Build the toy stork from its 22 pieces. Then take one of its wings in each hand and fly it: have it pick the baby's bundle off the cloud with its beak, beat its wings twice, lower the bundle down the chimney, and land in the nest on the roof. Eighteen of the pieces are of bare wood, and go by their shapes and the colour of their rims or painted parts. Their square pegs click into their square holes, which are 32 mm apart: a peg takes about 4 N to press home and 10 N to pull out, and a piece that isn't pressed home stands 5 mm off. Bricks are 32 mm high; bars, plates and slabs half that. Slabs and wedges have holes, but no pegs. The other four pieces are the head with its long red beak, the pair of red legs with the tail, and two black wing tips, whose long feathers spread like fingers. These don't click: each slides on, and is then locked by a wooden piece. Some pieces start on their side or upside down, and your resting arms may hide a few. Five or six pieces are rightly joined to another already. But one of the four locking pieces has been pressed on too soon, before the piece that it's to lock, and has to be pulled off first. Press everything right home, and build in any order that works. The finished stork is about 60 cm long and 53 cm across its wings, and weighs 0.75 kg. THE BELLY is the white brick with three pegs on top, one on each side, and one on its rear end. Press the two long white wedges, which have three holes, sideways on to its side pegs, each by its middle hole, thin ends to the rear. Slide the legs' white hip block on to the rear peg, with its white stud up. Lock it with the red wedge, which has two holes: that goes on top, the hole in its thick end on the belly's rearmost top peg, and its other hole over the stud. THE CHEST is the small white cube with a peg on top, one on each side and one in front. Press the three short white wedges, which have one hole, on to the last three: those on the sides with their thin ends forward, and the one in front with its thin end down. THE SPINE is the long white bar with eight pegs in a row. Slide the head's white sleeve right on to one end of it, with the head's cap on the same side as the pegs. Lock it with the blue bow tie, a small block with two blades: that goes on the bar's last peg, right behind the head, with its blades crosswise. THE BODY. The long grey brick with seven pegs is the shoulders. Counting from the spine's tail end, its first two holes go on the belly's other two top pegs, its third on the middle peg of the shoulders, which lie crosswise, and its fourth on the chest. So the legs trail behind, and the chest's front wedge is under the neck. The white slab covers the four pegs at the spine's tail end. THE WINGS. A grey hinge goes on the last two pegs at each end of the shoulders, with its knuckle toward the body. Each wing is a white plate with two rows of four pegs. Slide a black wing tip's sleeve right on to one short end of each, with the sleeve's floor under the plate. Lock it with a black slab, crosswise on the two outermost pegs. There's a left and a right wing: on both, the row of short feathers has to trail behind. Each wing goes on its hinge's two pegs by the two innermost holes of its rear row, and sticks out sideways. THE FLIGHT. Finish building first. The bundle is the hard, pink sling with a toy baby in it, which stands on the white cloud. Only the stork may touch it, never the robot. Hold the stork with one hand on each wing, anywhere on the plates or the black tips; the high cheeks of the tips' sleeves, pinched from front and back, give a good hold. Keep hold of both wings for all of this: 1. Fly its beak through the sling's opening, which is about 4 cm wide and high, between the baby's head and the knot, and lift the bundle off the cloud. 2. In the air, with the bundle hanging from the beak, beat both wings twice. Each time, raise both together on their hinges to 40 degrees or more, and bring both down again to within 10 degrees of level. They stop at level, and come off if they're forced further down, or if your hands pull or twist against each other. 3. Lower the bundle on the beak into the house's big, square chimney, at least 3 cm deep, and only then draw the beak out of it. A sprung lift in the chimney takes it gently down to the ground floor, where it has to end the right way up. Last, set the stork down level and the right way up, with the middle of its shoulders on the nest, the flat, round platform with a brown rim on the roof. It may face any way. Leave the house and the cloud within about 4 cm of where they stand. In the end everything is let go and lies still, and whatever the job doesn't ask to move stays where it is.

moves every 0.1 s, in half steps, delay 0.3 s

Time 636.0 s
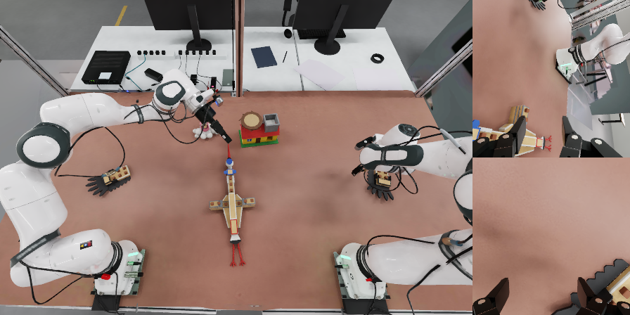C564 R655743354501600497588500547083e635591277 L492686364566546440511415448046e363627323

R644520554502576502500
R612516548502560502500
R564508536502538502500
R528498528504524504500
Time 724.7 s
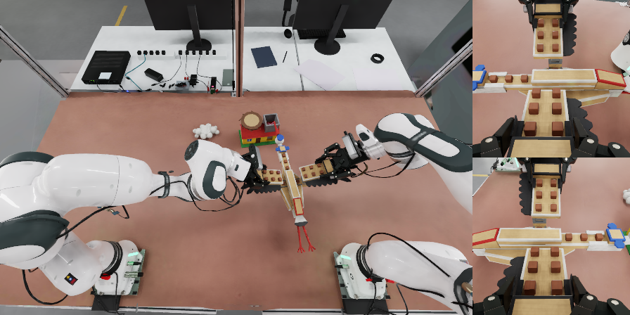C564 R583694336430571487487506599071e630589238 L530695329571570505513494401071e398597277

R502498492 L486496488
R502502498 L488500494
R506506502 L490504500
R508508506 L492506504
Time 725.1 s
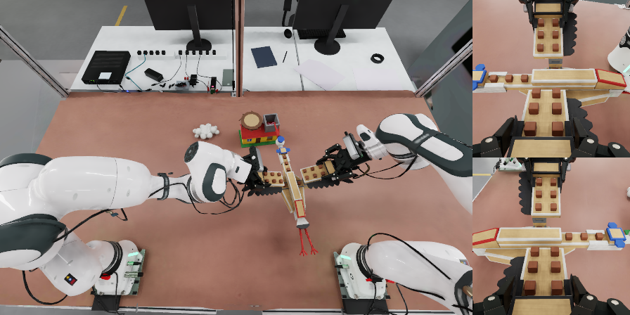C564 R584692334432572485486508599071e630589236 L530693326571570505514492401071e397596275

R508506508 L496508506
R506506510 L496506508
R506506510 L496506506
R506506508 L498506506
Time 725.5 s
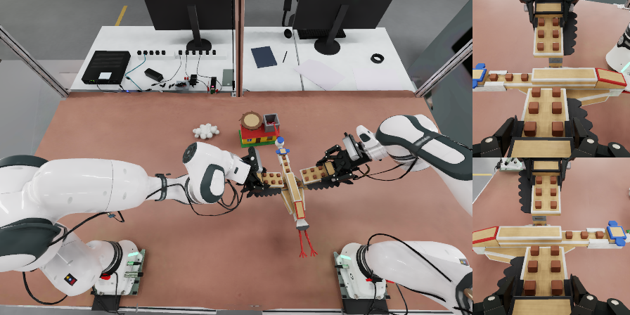C564 R583692333432572485486508599071e630589235 L529693325571570504514492401071e396595274

R506506508 L498504504
R504506506 L500504504
R504506506 L500504504
R504506506 L500504502
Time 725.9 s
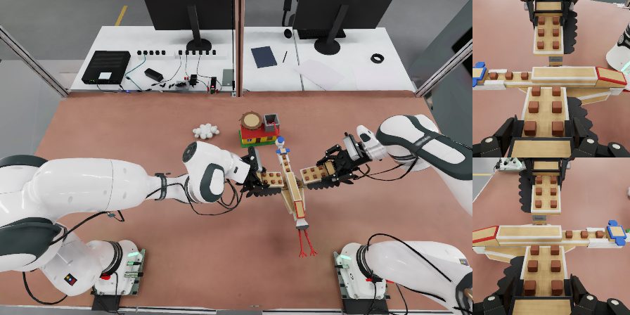C564 R584692333432572485487508599071e631589235 L529693326571570504514492401071e396595274

R504504506 L500504502
R504504504
R504504504
R504504504
R504504504
R502504504
R502504504
R502504504
R502504504
R502504504
R502504504
R502494502 L502492498502500502490
R502484498502500502490 L502482494
R500464492506500504490 L502462488506498502490
R500444486508498504490 L502444482508498502490
R492430492512498504490 L494430486510498502490
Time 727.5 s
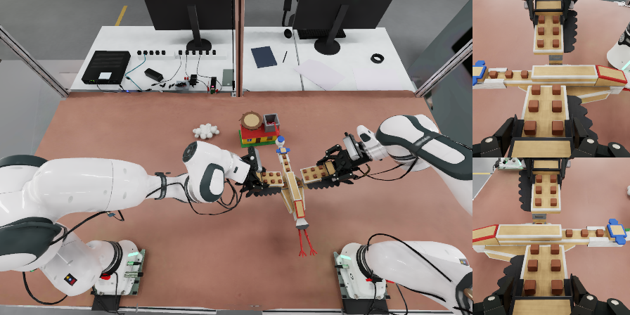C564 R584693333432572485487508599071e631589235 L528693326571571504514492401071e396595274

R486420500514498504490 L488426492512498500490
R474430526512496504490 L476436518510496500490
R464442550508496502490 L466452540508496500490
R454462574504494502490 L458472560504494500490
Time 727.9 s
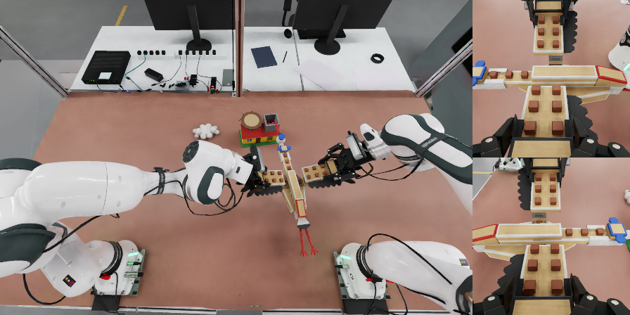C564 R584688333432572487486504599071e631590232 L529687326569572508515496401071e395594271

R448480590500494502490 L456486574502494500490
R448494594498492502490 L458494578500494500490
R446504600496492504490 L458496584
R444504602496492504490 L460492586500496498490
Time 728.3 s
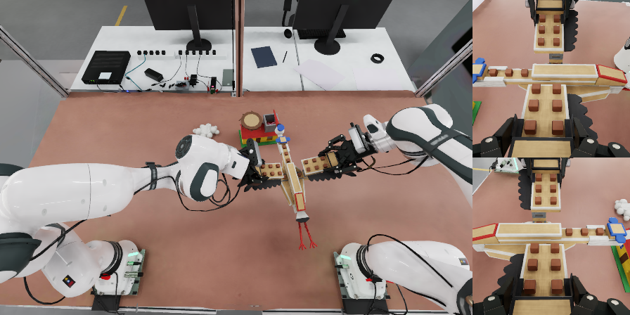C564 R582680337432573491485499599071e631591230 L526681329569572511516500401071e391592268

R446502598496494504490 L466488584502496498490
R444498598498494506490 L470484586502496496490
R444496598498494506490 L472484586502496496490
R448494592498494506490 L476486584502498494490
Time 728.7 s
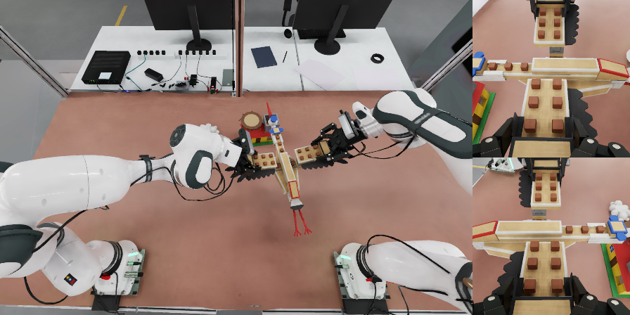C564 R576680351433573489482499598071e631588246 L518682341567573513520500402071e390592269

R446494596498494504490 L476488586502498494490
R446496598498494504490 L478492590502498494490
R450496594496496504490 L480494586
R450498596496494502490 L482496588500498494490
